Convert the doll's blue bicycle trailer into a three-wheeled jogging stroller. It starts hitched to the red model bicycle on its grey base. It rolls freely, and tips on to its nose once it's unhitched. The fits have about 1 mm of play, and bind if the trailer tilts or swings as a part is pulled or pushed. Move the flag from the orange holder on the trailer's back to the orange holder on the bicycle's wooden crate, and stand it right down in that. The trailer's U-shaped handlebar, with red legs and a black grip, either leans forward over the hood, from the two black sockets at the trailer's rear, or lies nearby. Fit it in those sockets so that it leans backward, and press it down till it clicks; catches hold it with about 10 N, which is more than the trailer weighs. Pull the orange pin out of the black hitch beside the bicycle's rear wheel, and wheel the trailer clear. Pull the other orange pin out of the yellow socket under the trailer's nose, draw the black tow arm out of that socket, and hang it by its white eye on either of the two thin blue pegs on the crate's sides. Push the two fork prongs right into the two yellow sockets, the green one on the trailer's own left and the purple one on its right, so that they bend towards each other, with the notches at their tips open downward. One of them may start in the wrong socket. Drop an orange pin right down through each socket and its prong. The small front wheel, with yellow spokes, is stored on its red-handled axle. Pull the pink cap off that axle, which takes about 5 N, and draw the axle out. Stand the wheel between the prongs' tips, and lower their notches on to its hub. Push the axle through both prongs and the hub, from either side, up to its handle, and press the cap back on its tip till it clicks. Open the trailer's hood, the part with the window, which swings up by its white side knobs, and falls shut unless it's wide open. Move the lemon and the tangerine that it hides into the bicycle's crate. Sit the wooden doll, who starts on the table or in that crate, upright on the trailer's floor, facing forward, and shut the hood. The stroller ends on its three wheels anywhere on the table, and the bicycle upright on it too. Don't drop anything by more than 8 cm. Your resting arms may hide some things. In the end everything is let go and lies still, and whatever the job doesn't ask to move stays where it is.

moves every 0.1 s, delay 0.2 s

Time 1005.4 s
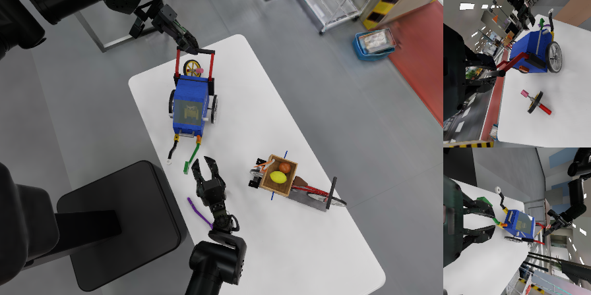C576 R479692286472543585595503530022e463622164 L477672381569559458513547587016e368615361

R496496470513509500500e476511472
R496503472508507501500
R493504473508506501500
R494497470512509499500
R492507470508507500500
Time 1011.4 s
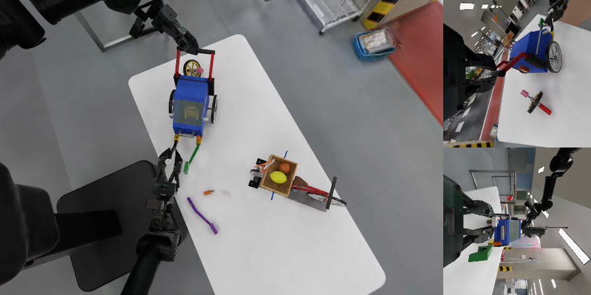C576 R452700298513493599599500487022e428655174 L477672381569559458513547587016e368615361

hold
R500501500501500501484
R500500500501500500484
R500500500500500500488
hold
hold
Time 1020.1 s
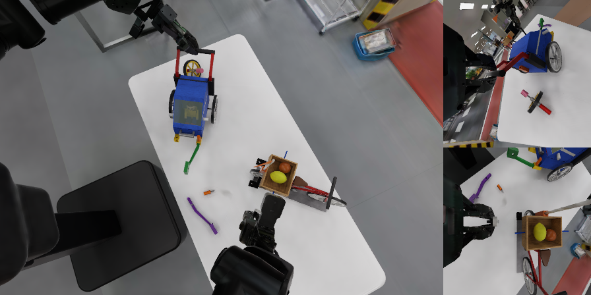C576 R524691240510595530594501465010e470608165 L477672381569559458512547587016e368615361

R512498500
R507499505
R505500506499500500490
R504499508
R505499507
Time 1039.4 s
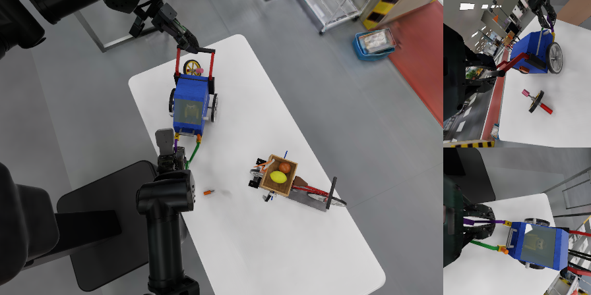C576 R453705300489583554599506512009e460634189 L477671381570559459513546588016e368615361

R500501498499500501515 L499503498
R499502497499500501506 L499502499
R499502497
R499503497
R499503497
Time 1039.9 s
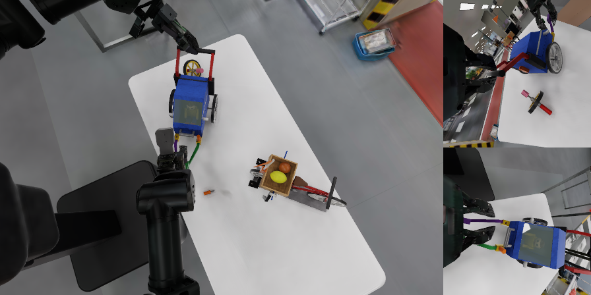C576 R453705301489583555599506512026e460634188 L477671381569559458513547587016e368615361

R499503497
R500488486498499500500
R502473476498498499500
R503467473497491495500
R498471472496485493500
R495476474495483492500
R495480474494483492500
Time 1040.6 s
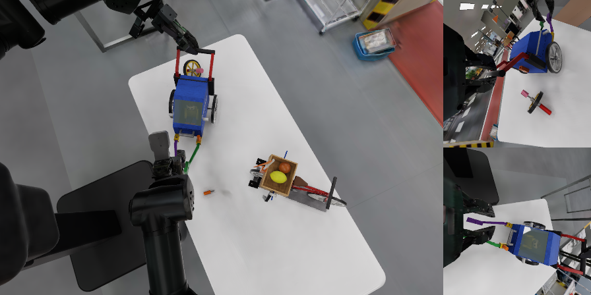C576 R453694293487584552598503520026e464628184 L477672381569559458513547587016e368615361

R496482476494482491500
R499484476494483491500
R500487476494483491500
R503489477495483491500
R505493478495483492500
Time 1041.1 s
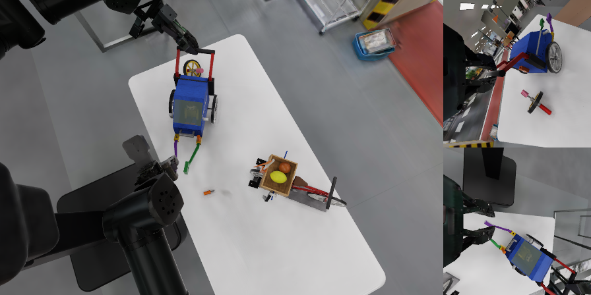C576 R450684283484590542588493547027e472613182 L477672381569559458513547587016e368615361

R508496479494483492500
R510498479494484491500
R511499480494484491500
R511501480494484492500
R513503481494484492500
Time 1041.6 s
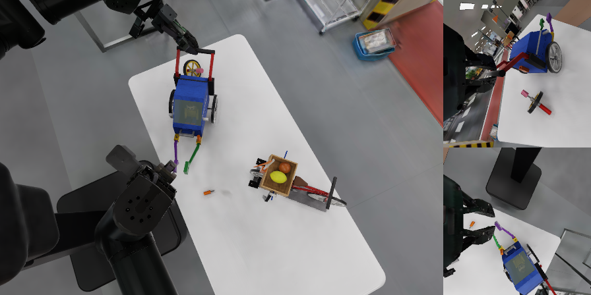C576 R451679274487595529564485576027e476595180 L477672381569559458513547587016e368615361

R515505481494484492500
R516506482494485492500
R518509483494485491500
R518511484494485491500
R520518484494485492500
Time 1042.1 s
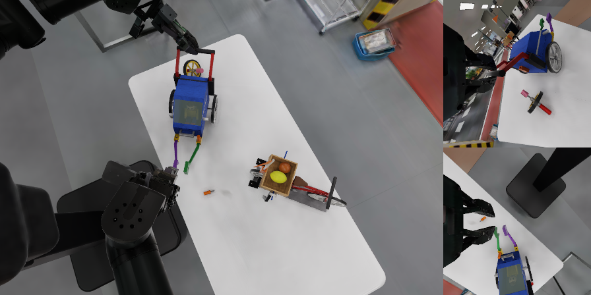C576 R456681267494598519534484593027e477585179 L477672381569559458513547587016e368615361

R523524486494485492500
R524529487494487493500
R524531490495488494500
R522528492496491495500
R520529491496491495500
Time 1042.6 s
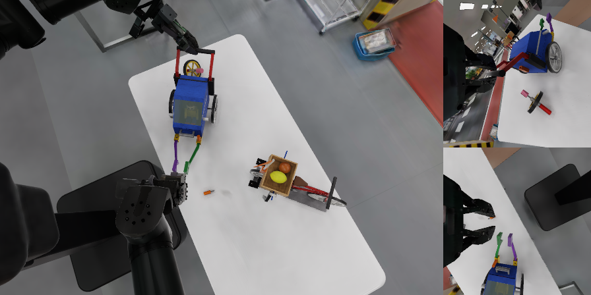C576 R466691262503599511503489599027e477581183 L477672381569559458513547587016e368615361

R520530492496490494500
R519528491495492495500e501513510
R512518494497496497500e500511504
R509515495498497498500
R510515496498496498500
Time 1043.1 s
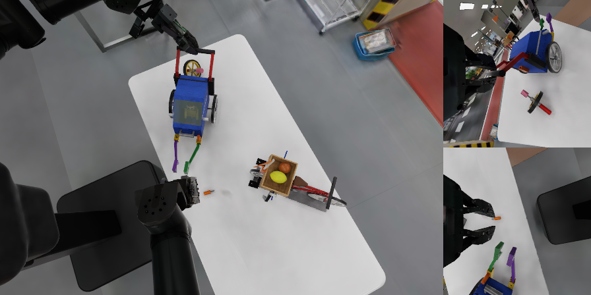C576 R474703260511599507483495598027e478585188 L477672381569559458512547587016e368615361

R511515494498496498500
R510512495498497498500
R508510496498498498500
R507509497499499498500
R506508496499499498500
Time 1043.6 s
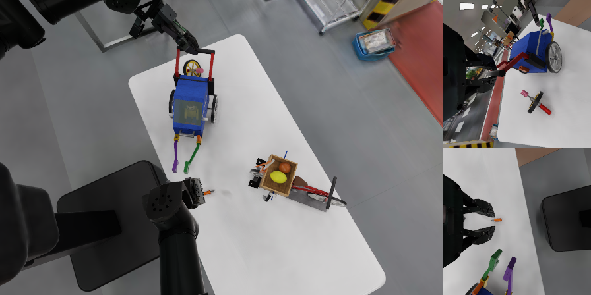C576 R478709259513599506475498597027e478587191 L477672381569559458512547587016e368615361

R506508496498498498500
R506508497
R506507497499500499500
R504504496
R502502497
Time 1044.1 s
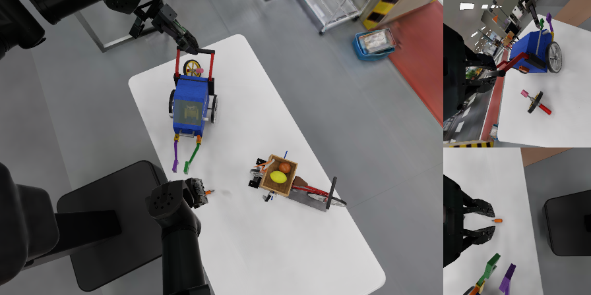C576 R480712258515599505471500596027e477588193 L477672381569559458512547587016e368615361

R502502498
R502502498
R502501498
R503501498
R503501498
R503501498
R503501498
R503501498
R502501498
R501501498
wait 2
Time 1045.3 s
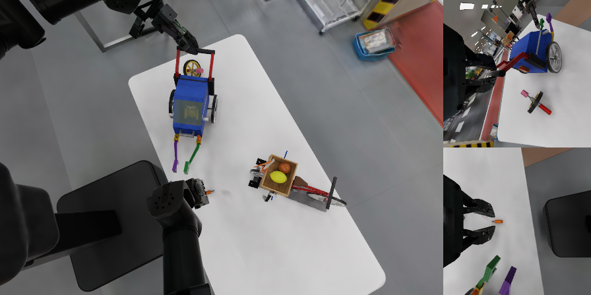C576 R481713258516599505471500596027e477589193 L477672381569559458512547587016e368615361

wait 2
R501508500
R502514501
R501516501
R501509501
R501507501
R501507502
